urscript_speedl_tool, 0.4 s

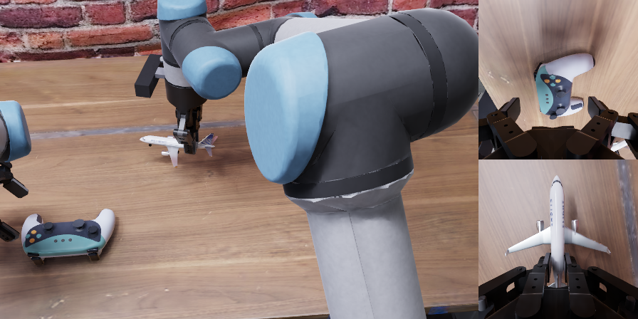R -90 763 818, 0 100 -1, 18 1 98, 16. L -358 741 623, 50 87 4, -10 1 100, 85. Camera 845, 0 70 71, 100 0 0

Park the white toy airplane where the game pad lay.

speedl(in_tool([-0.033, 0.011, 0.001, 0.00, 0.00, 0.08]), a=5) # right
rq_move(255) # right
speedl(in_tool([0.000, 0.000, 0.000, 0.00, 0.00, 0.00]), a=5) # left
rq_move(1) # left
